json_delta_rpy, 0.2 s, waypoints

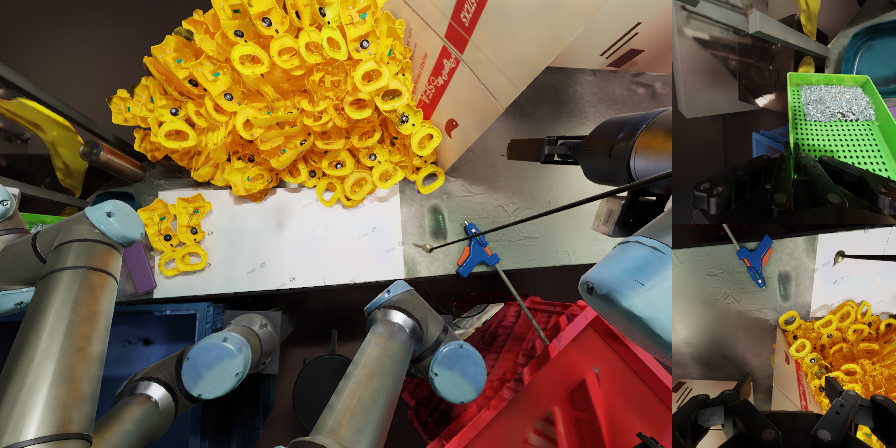R 373 -304 430, 47 1 -88, -1 100 1, 88. L 218 709 248, -15 68 -71, 5 -71 -70, 4. Camera 173 -6 810, 20 2 -98, 2 -100 -2

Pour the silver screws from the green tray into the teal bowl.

{"left": {"position": {"x": 19.3, "y": -8.0, "z": 3.4}, "rotation": {"roll": 3.7, "pitch": 6.0, "yaw": -0.3}, "grip": 0.00}}
